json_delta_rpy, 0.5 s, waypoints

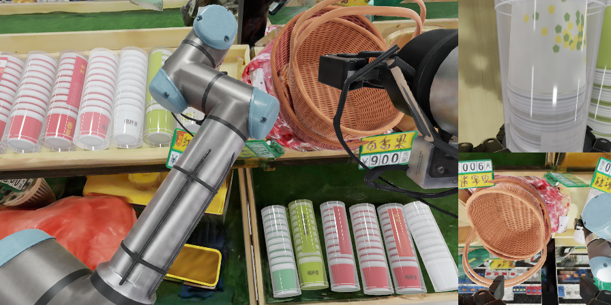R 395 -165 807, 85 0 -53, 0 100 0, 87. L 720 82 481, 46 22 -86, -4 97 23, 80. Camera 94 21 1046, 59 -3 -81, -6 -100 0

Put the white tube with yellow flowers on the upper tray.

{"right": {"position": {"x": 0.1, "y": 0.0, "z": -0.1}}, "left": {"position": {"x": 0.2, "y": 2.4, "z": -21.5}, "rotation": {"roll": 8.7, "pitch": 0.1, "yaw": 1.5}, "grip": 0.51}}
